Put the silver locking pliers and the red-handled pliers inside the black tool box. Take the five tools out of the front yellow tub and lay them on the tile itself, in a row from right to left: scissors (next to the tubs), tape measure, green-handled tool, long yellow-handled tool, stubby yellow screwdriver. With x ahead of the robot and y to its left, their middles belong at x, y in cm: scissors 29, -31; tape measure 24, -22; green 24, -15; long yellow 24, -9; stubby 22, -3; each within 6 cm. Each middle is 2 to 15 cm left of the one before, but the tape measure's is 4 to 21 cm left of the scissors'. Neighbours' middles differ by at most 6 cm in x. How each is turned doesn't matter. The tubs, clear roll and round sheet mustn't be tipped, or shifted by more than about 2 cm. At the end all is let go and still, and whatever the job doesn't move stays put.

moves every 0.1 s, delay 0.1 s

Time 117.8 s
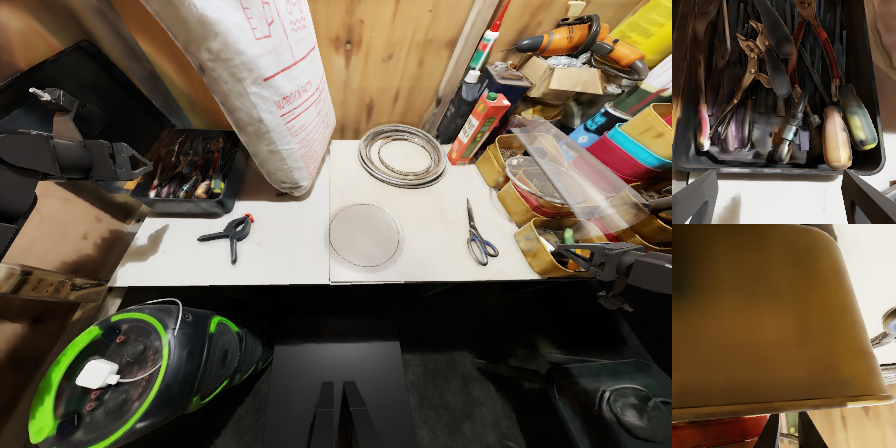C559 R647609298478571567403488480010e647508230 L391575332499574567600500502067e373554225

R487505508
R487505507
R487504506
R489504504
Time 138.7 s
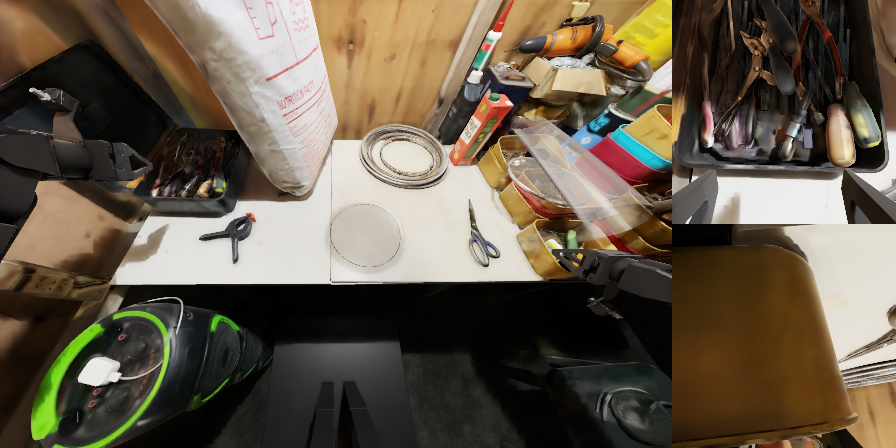C559 R646610296487570570401486495035e647507228 L391575332499574567600500502067e373554225

R504492507503499499500
R504492508503499499500
R504493508503499499500
R504493509503500499500
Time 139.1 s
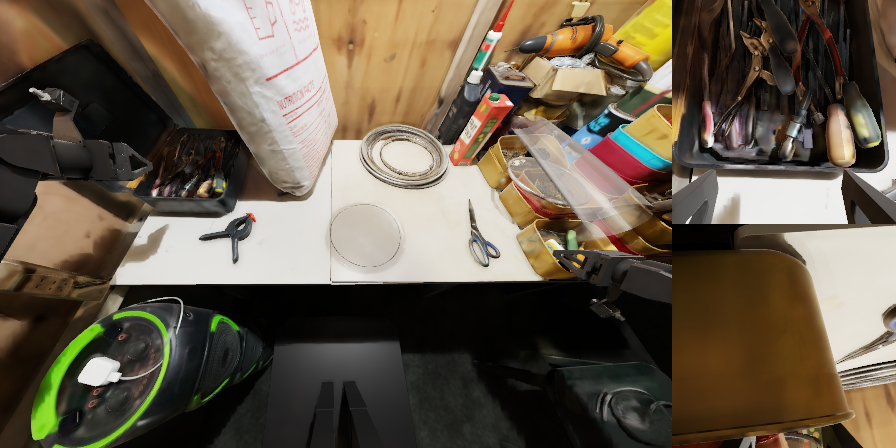C559 R646610295486570570401486494035e647507228 L391575332499574567600500502067e373554225

R504493509503500499500
R503494507
R502496505
R501497504
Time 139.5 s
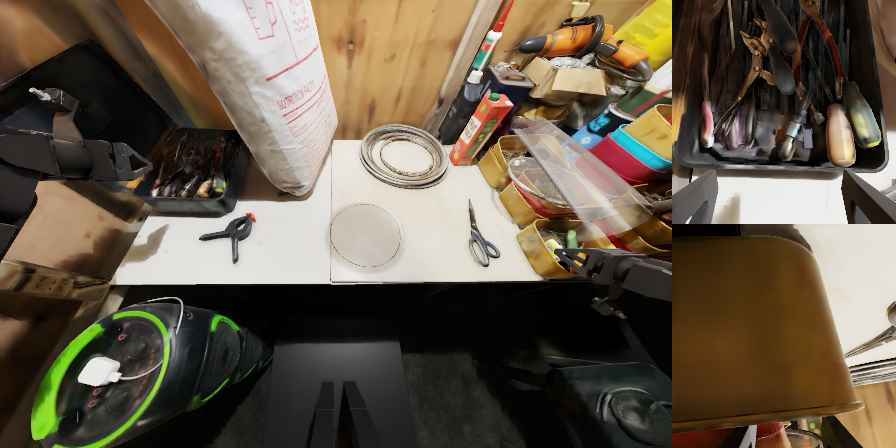C559 R647609296486570570401486494035e647507227 L391575332499574567600500502067e373554225

R500498503
hold
hold
hold
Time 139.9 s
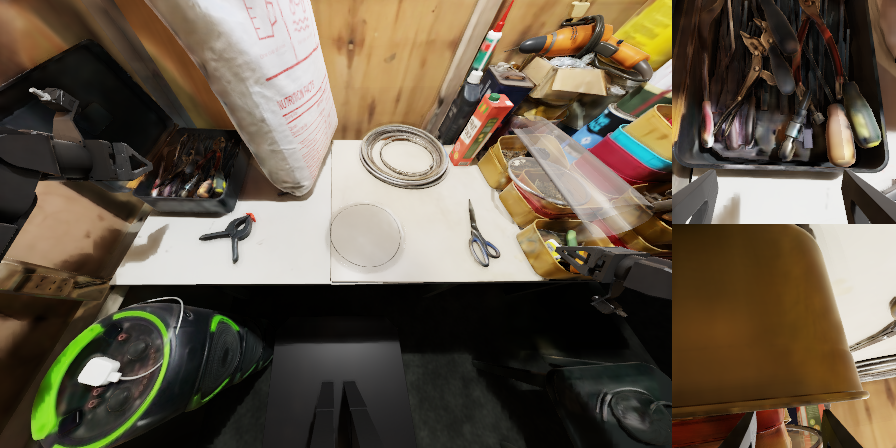C559 R647608297486569571401487494035e647507227 L391575332499574567600500502067e373554225

hold
R502502498496497499500
R504502496491494498500
R509500497490494496500
R510499498490494496500
R505503499491495498518
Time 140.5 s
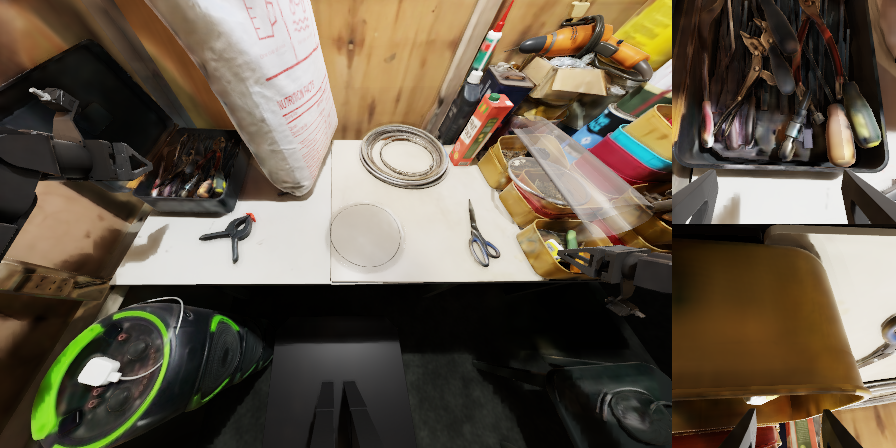C559 R648609295483579559402488486035e647506226 L391575332499574567600500502067e373554225

R502505502494496498518
R498508503496497499510
R494508506497497501500
R492509508498497501500
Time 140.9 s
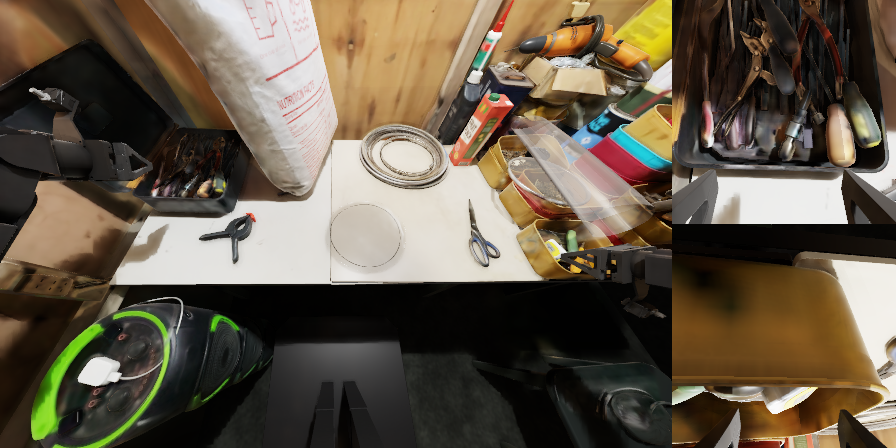C559 R650610293483584552402490484052e647506226 L391575332499574567600500502067e373554225

R494508510
R495508508
R495509507
R494508505
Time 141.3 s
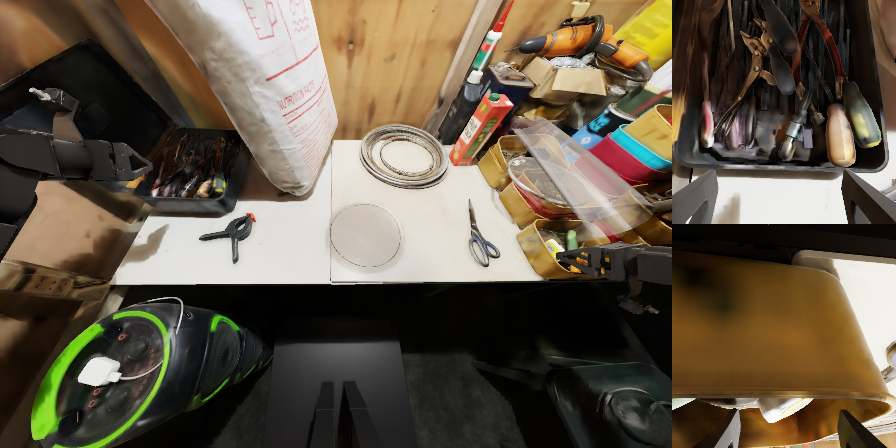C559 R650611295482584551402490483052e647507228 L391575332499574567600500502067e373554225

R494507503
R494506502
R494506502
R494506502
R494505502
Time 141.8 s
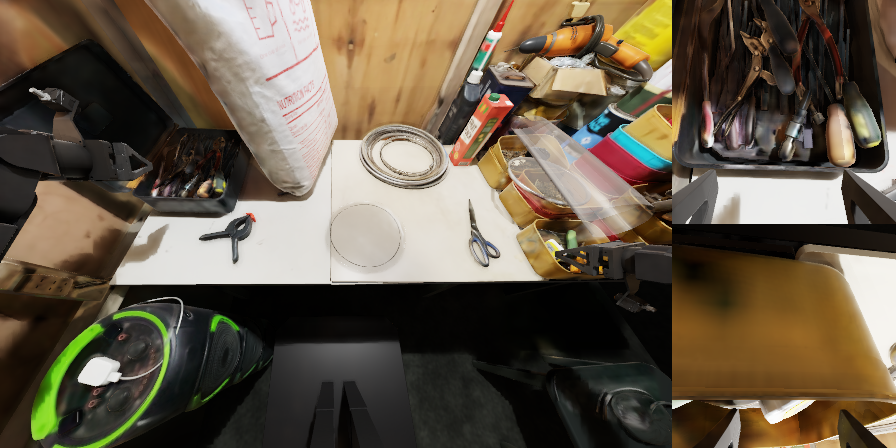C559 R650611296482584551402490482052e647508229 L391575332499574567600500502067e373554225

R495505502
R497504500
R499503499
R500502499
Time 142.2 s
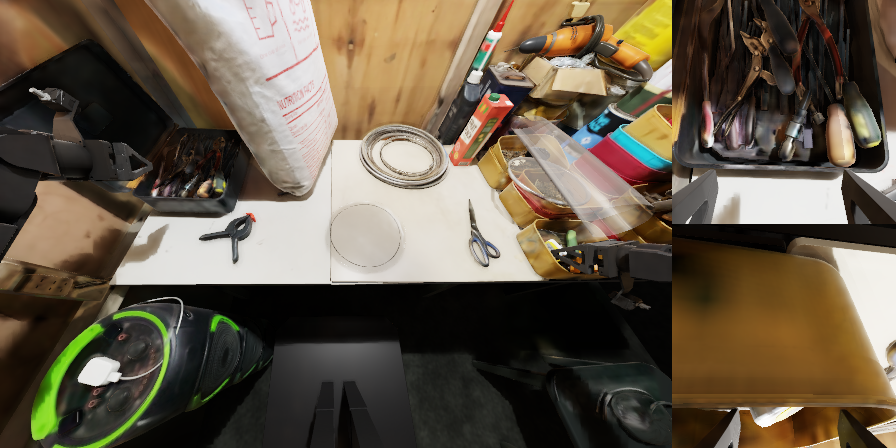C559 R649612297481584551402490481052e647508230 L391575332499574567600500502067e373554225

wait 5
R500504500
R500507501
R500509501
R501509500
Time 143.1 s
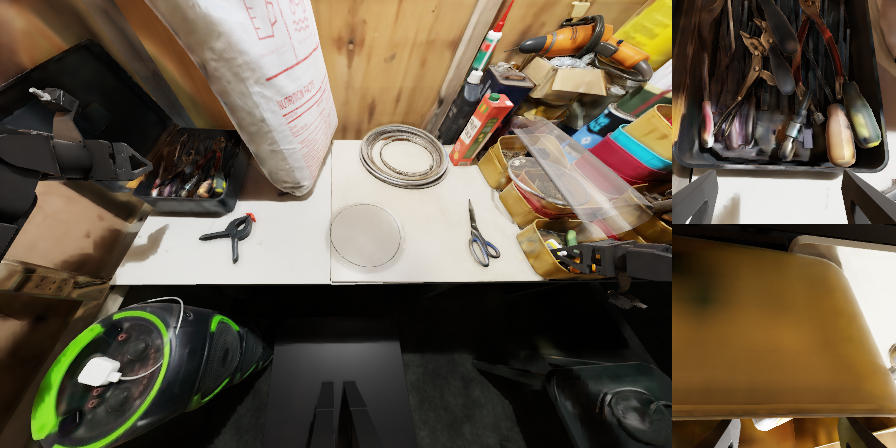C559 R649613298481584551402490481052e647509231 L391575332499574567600500502067e373554225

R502507499
R502506500
R500506501
R500506501
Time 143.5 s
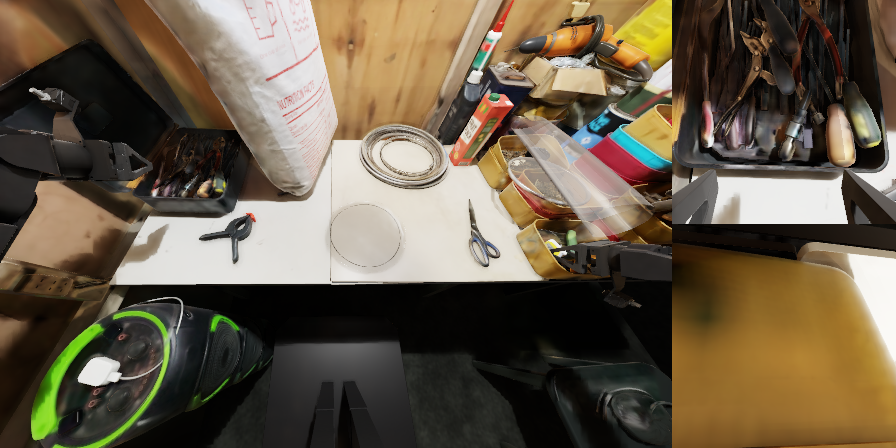C559 R649615298482584551402490481052e647510233 L391575332499574567600500502067e373554225

R499506501
R501506500
R500504500
R500503499
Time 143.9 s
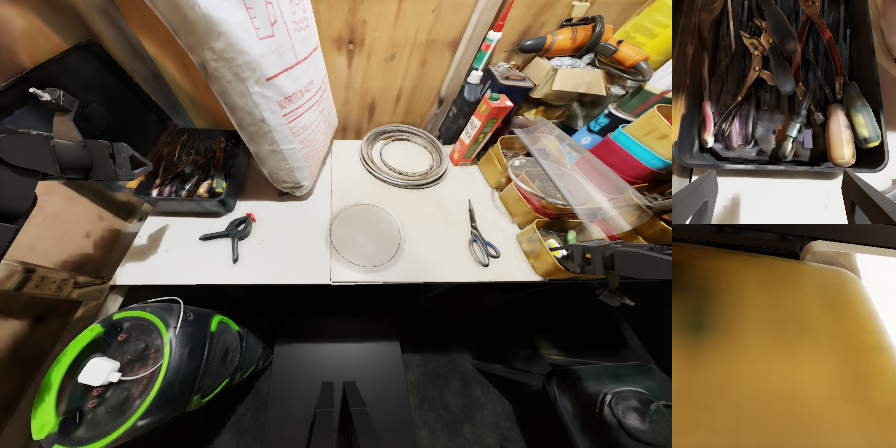C559 R649617299481584551402490481052e647511235 L391575332499574567600500502067e373554225

R500502498
R500502499
R500502498
R501502498
R500501499
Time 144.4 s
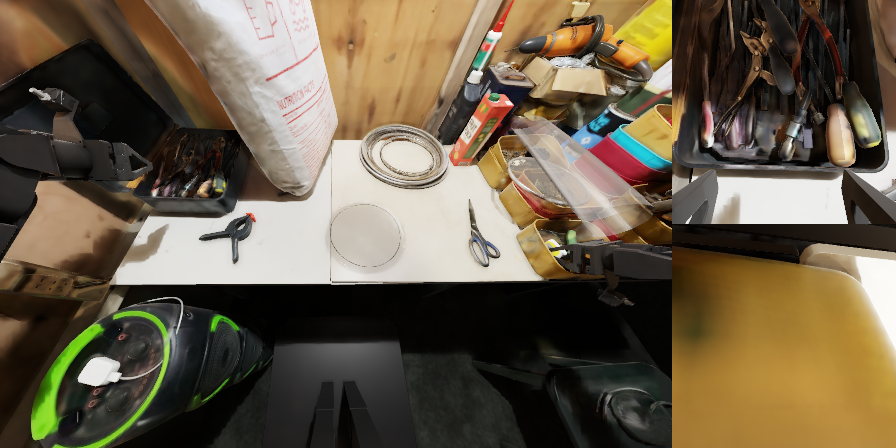C559 R649617299481584551402490481052e647512235 L391575332499574567600500502067e373554225

hold
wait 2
R500501500500500500460
R500501500500500500460
R501501500500500500460
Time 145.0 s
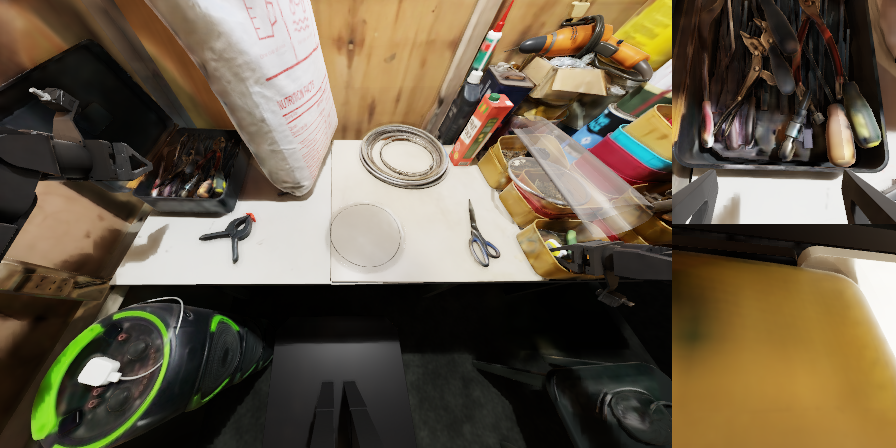C559 R649617299481584551402489481043e647512235 L391575332499574567600500502067e373554225

R501501500500500500460
R501501500500500500460
hold
hold
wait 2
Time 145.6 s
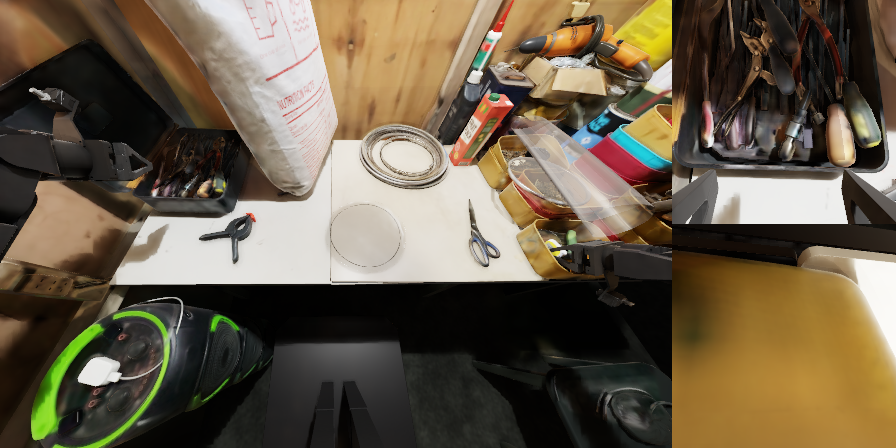C559 R649617299481584551402489481043e647511235 L391575332499574567600500502067e373554225

R500498498
R500495495501501500490
R500492493
R501489490
R499486488
R497484489502500501490
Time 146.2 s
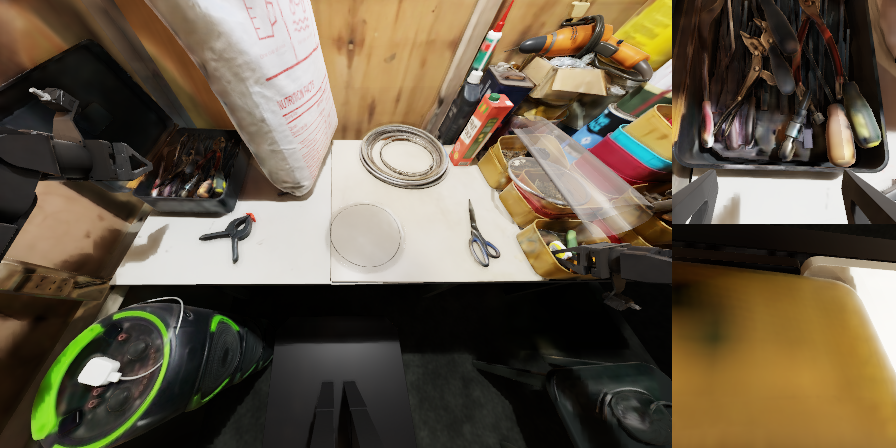C559 R650615296482584551402490483043e647510232 L391575332499574567600500502067e373554225

R495480491503499501490
R496477492
R495473495
R495471498503499501490
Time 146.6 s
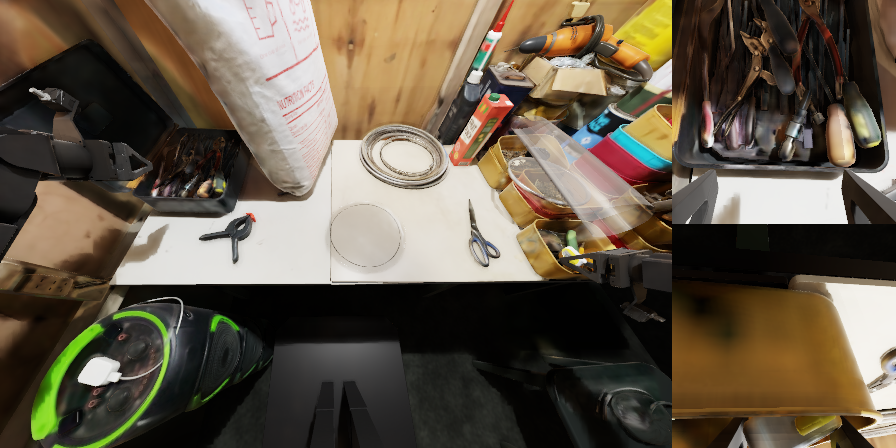C559 R650611291482585550402490483043e647506226 L391575332499574567600500502067e373554225

R494478503504499501490
R496487505503499500490
R495493505
R495493506503499500490
